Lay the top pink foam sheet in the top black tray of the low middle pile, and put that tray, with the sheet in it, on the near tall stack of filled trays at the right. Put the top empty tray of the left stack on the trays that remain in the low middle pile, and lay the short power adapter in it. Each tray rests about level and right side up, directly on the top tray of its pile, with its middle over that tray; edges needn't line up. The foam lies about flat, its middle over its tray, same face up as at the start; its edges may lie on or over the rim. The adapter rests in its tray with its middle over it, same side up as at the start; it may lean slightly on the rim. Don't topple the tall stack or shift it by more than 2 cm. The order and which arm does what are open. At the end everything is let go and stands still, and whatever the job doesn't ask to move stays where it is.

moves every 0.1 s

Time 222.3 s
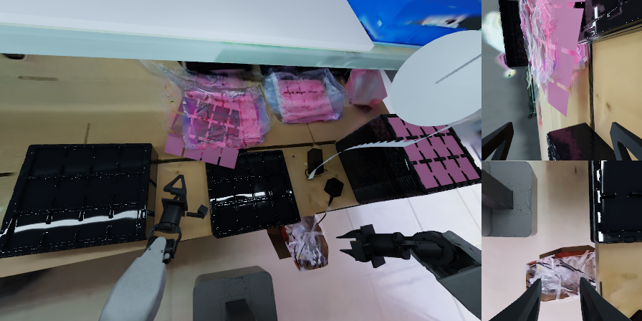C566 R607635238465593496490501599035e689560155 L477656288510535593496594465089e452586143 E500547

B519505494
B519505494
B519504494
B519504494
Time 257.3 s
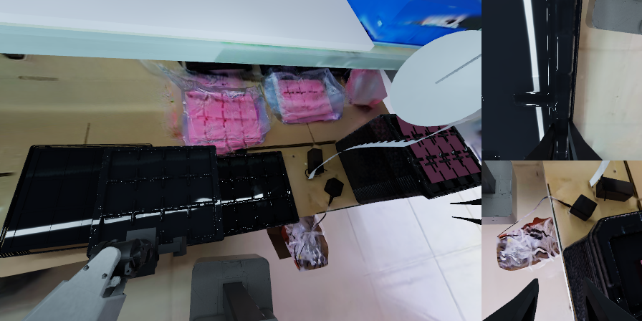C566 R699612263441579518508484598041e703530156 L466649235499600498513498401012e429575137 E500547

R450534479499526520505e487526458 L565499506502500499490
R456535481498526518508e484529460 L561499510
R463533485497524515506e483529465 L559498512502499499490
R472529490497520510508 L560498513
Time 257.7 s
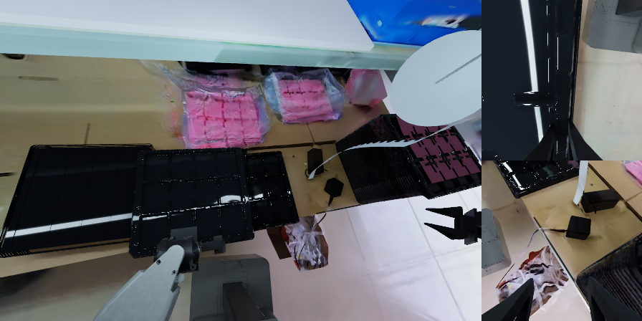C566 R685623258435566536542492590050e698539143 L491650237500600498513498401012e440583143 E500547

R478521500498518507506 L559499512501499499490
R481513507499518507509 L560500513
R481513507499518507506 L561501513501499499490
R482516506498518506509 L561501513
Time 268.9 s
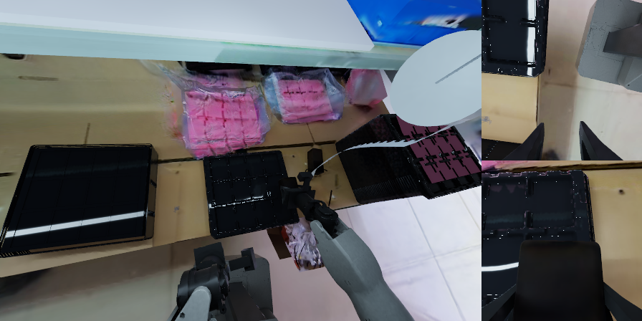C566 R580659289492577564599500512060e619598153 L508639228513599503524500403032e470592123 E500547

R443502510500497501490e474503519
R447504510500497501490
R464515508
R478525505
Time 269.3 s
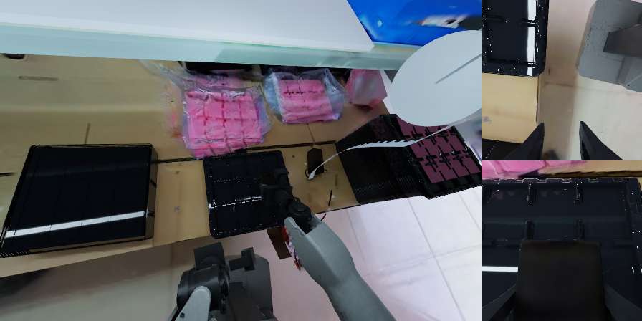C566 R559662291488577563599502516060e609599159 L508639228513599503524500403032e470592123 E500547

R492528501
R499526498
R499517499
R498512501
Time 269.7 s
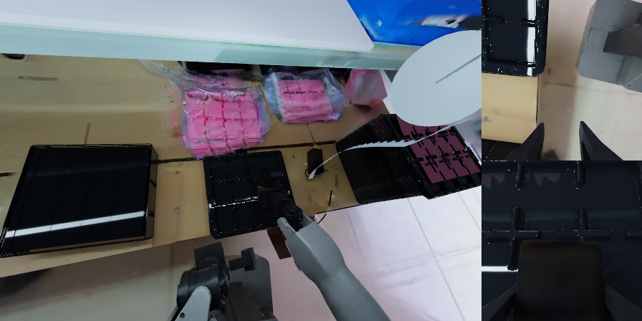C566 R559672291490577563599501515060e607599162 L508639228513599503524500403032e470592123 E500547

R496506501
R496501501
R496500500500499500522
R496499500500499500522
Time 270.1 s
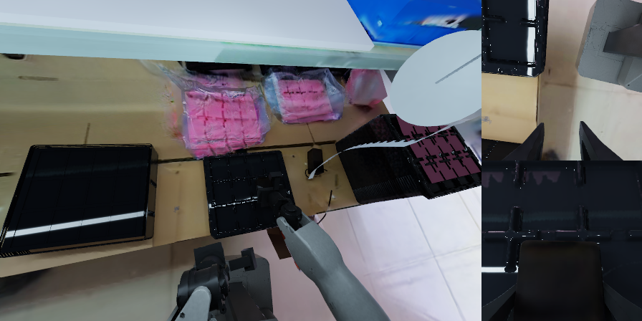C566 R559673291490577563599501515060e607599162 L508639228513599503524500403032e470592123 E500547

R496500500500499500521
R497504496499500500505
R498507493
R498508492
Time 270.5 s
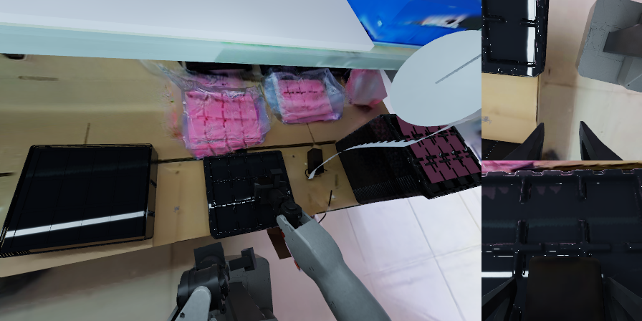C566 R558670294489575565599501515081e606599163 L508639228513599503524500403032e470592123 E500547

R499509492
R500509492
R500507494
R499498492500498500500
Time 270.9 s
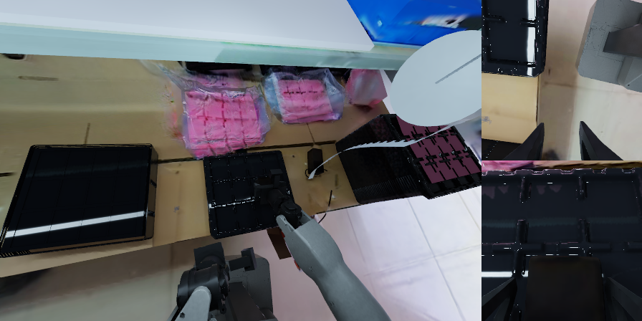C566 R558670294489575565599501515081e607599163 L508639228513599503524500403032e470592123 E500547

R500490491502497500500
R501479489506496501500
R503476486508495501500
R503475483508495501500
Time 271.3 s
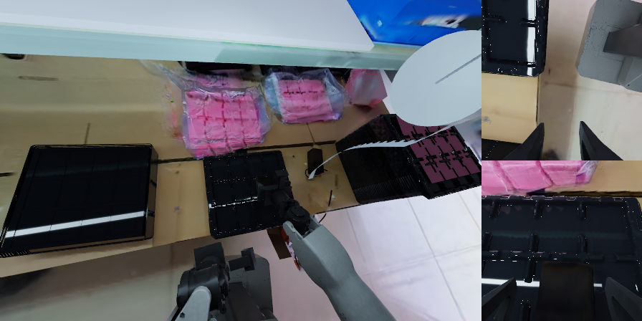C566 R558659293484567572598502520081e612599158 L508639228513599503524500403032e470592123 E500547

R503474483508495501500
R503479487506496501500
R502485488504497500500
R501496491
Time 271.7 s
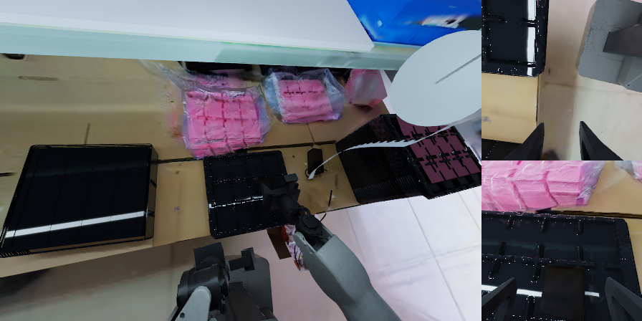C566 R559649290480559578597501524081e619598153 L508639228513599503524500403032e470592123 E500547

R500504492
R499506494
R499506495
R499505496
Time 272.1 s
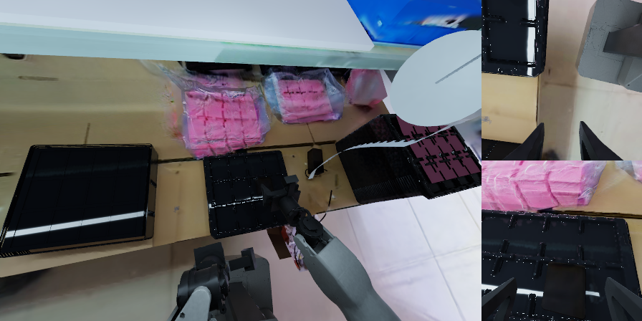C566 R558649289479559578597501525081e619598152 L508639228513599503524500403032e470592123 E500547

R500503498
R501502498
R501502498
R500502498
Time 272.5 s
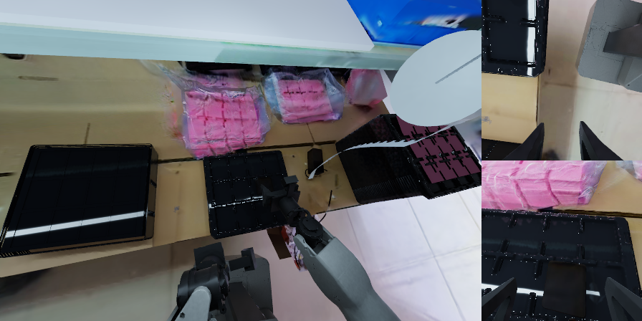C566 R558649289479560578597501525081e619598152 L508639228513599503524500403032e470592123 E500547

R500502499
hold
hold
hold
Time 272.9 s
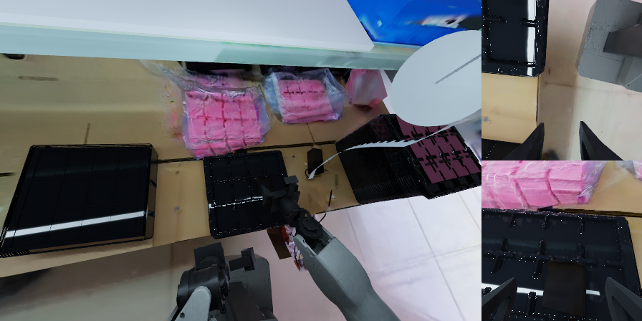C566 R558649289480560578597501525081e619598152 L508639228513599503524500403032e470592123 E500547

hold
hold
hold
hold
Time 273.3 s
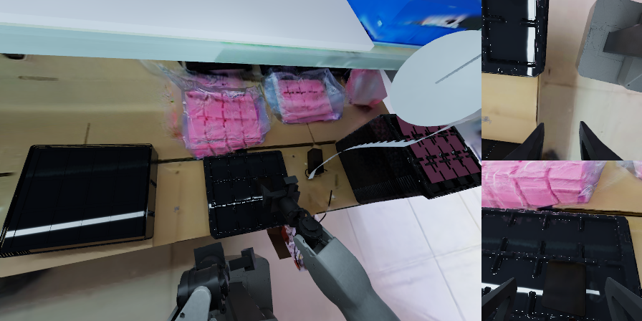C566 R558650289480560577597501525081e619598152 L508639228513599503524500403032e470592123 E500547

done
